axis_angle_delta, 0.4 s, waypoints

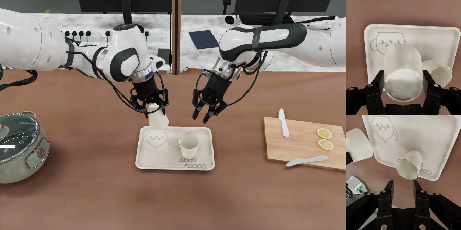R 479 -84 175, -43 43 -80, -2 -89 -46, 39. L 505 83 169, -4 -22 -97, 4 -97 22, 61. Camera -208 6 874, 71 1 -71, 2 -100 0

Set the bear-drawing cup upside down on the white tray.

right position: -1.7 -0.6 -3.9; rotation: -0.96 -0.28 0.03 20.2; gripper: 4.0
left position: 0.4 0.9 -7.6; rotation: 0.98 -0.17 -0.09 13.2; gripper: 2.1
